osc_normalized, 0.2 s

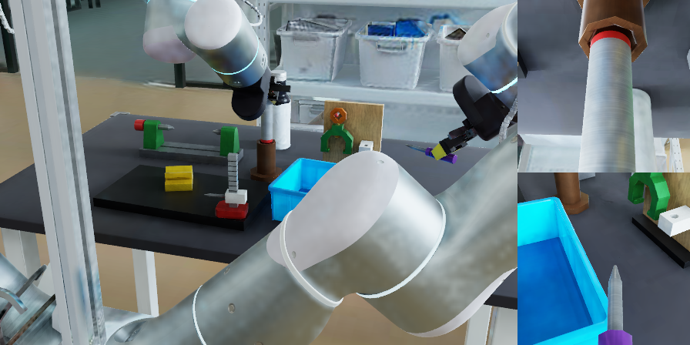R 578 -408 143, 36 61 -71, 86 -51 0, 16. L 700 -32 185, 82 -1 -57, 1 100 -1, 26. Camera -563 -394 560, 88 27 -39, 29 -96 -1

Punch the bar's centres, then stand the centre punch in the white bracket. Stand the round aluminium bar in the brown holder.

[0.000, 0.000, 0.000, 0.000, 0.000, 0.000, 1.00, 0.002, 0.000, -0.036, 0.000, 0.000, 0.000, 1.00]
